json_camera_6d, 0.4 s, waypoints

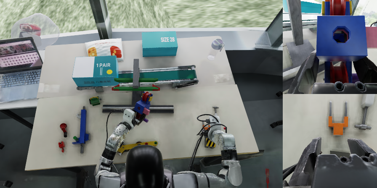R 342 201 1041, 0 5 100, 100 1 0, 44. L 3 85 1048, 62 -61 50, 78 43 -45, 50. Camera 1063, -2 -45 -90
{"right": {"position": [0.342, 0.201, 1.041], "rotation": [0.008, -0.998, 0.055, 1.000, 0.008, 0.002], "gripper": 0.044}, "left": {"position": [0.003, 0.085, 1.048], "rotation": [-0.064, -0.667, -0.742, 0.783, 0.427, -0.451], "gripper": 0.050}}

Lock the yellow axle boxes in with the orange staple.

{"right": {"position": [0.351, 0.197, 1.037], "rotation": [0.019, -0.999, 0.039, 1.000, 0.018, -0.022], "gripper": 0.044}, "left": {"position": [0.003, 0.085, 1.049], "rotation": [-0.062, -0.668, -0.742, 0.783, 0.428, -0.451], "gripper": 0.008}}
